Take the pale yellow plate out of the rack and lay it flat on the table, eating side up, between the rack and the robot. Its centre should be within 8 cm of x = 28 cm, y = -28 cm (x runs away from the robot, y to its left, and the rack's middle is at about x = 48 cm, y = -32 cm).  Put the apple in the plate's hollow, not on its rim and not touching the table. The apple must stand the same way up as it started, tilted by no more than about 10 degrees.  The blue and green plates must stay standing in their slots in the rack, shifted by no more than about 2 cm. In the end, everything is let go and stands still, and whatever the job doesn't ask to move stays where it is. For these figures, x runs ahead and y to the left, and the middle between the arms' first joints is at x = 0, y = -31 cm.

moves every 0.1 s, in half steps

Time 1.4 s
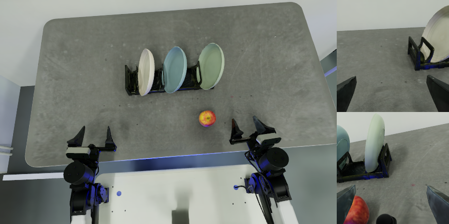C573 R565675297482524595596524513088 L429672291502518598600502498088

L513496511496506500500
L525494521490512499500
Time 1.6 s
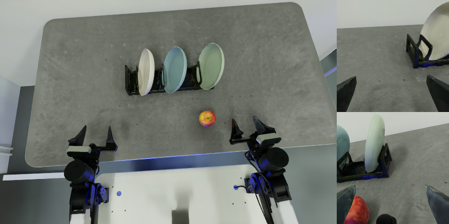C573 R565675297482524595596524513088 L430674292504522598600501495088

L542482538488520497491
L551474549486526497491
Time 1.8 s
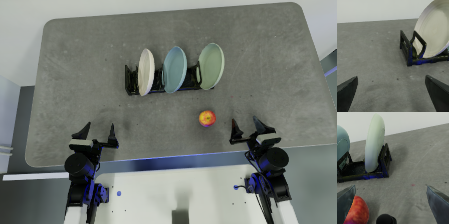C573 R565675297482524595596524513088 L434673296510528595599500489082

L546474541492522498495
L546476541490524497493
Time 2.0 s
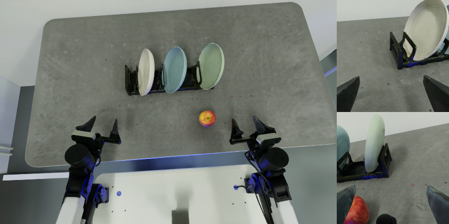C573 R565675297482524595596524513088 L438671300517531593598498482078

L554482545484526497493
L546484539488524497500
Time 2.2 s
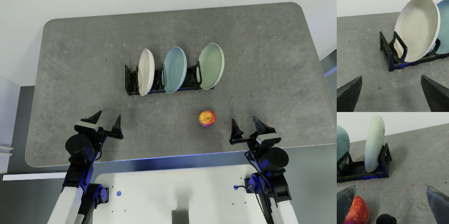C573 R565675297482524595596524513088 L442670303523535591597497476074

L546484537488524497493
L554484543484528499493
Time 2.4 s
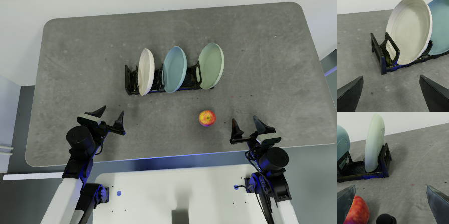C573 R565675297482524595596524513088 L447668308532540586595494468069

L546488537486524499500
L548492535484524499493
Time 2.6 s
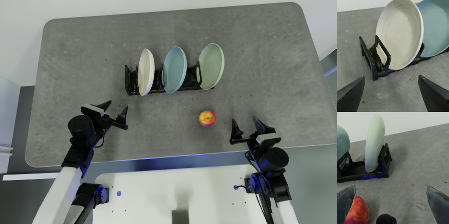C573 R565675297482524595596524513088 L452666312538543582592492461066

L554492541480526499494
L546492535484524499500
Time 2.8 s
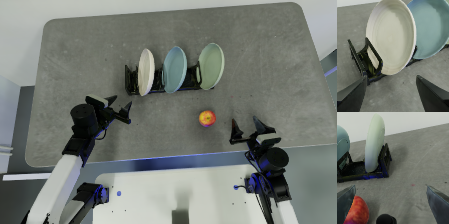C573 R565675297482524595596524513088 L456665315543547577589489456061

L544494531482524499493
L546494533482524499493
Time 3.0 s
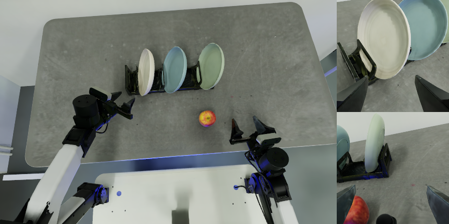C573 R565675297482524595596524513088 L460664319550551570585486450057

L546494531484524497500
L529500516488516499500
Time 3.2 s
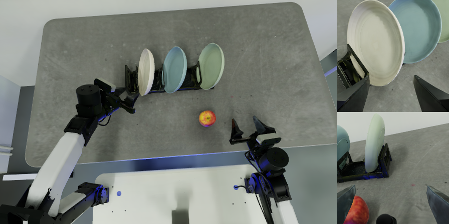C573 R565675297482524595596524513088 L464664322554554564582483445055

L523500511490514499493
L525500513490514499493
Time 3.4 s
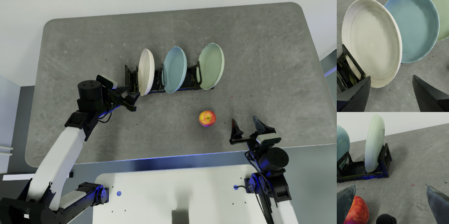C573 R565675297482524595596524513088 L465664323556556562581481444052

L525496515492514498500
L521500511492512500500
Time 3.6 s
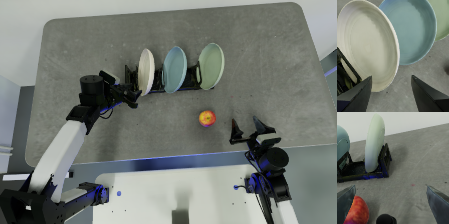C573 R565675297482524595596524513088 L468663325559557557578479441049

L518500509494510500500
L518500507496508500500
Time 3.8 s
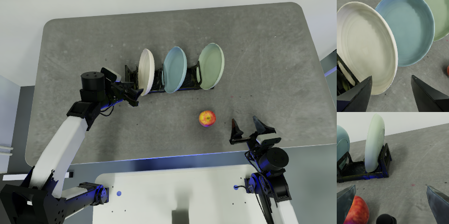C573 R565675297482524595596524513088 L469663326560558555577478440049

L516502507494508500500
L516500509494508500500
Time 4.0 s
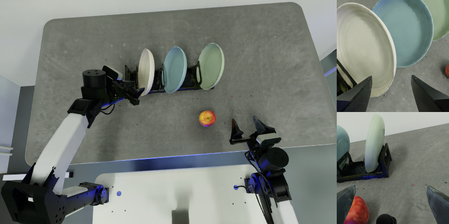C573 R565675297482524595596524513088 L470663327561559553576477439049

L514500507494508500500
L510502503496506500500
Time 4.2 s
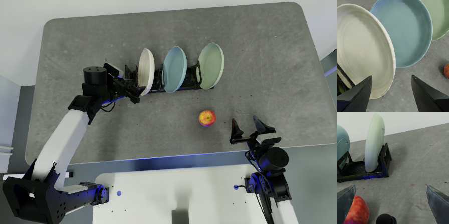C573 R565675297482524595596524513088 L471662328562559552575476438049

L508504500
L506504498
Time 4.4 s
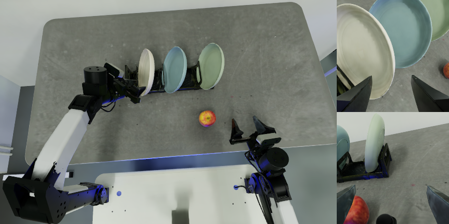C573 R565675297482524595596524513088 L471662328562559551574476438049

L504504500
L504504500
L504504500
L504504500
L504504500
L504504500
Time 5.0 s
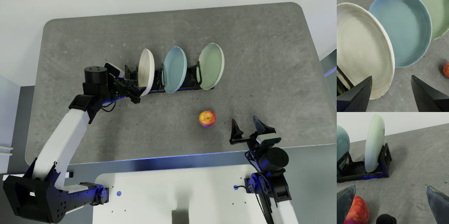C573 R565675297482524595596524513088 L472663328562560551574476438049

hold
hold
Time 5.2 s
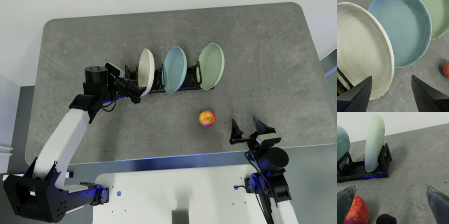C573 R565675297482524595596524513088 L472663328563560550574476437049

hold
hold
L515514511500502498493
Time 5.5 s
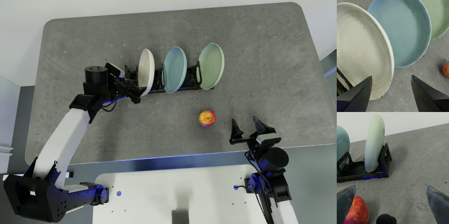C573 R565675297482524595596524513088 L472663328563560550574476437047

L533528522500500496493
L537532526500500496488
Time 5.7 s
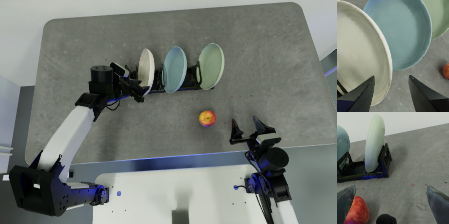C573 R565675297482524595596524513088 L476666330564559549572474436040

L531528526502498498491
L521524525502496500486
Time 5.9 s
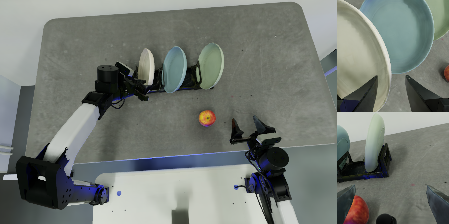C573 R565675297482524595596524513088 L479669332565559549572474435032

L521520523502496500490
L511510517502496500471
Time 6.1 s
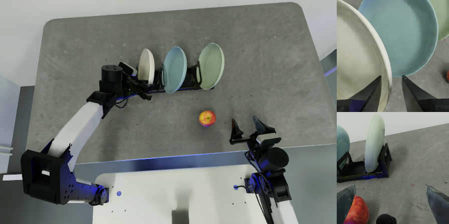C573 R565675297482524595596524513088 L481671333565559549572474436025

L501502510502496500475
L498498506500496500489
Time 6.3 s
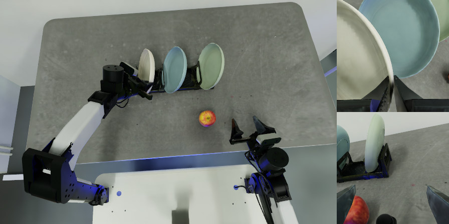C573 R565675297482524595596524513088 L481672334564559549572475436004

L498498504
L498498504
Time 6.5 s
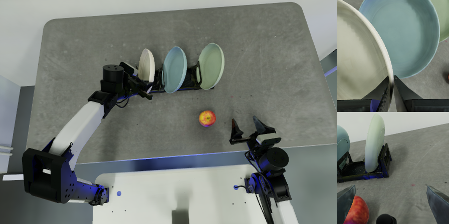C573 R565675297482524595596524513088 L481671334564559549573474436004

L498498504
L504476500
L508452496
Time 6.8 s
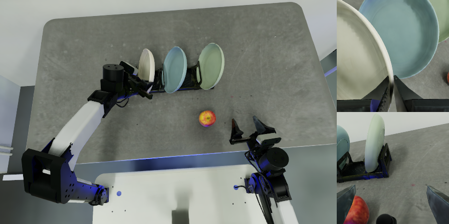C573 R565675297482524595596524513088 L482669334564559549573474437004

L515432483
L518428471
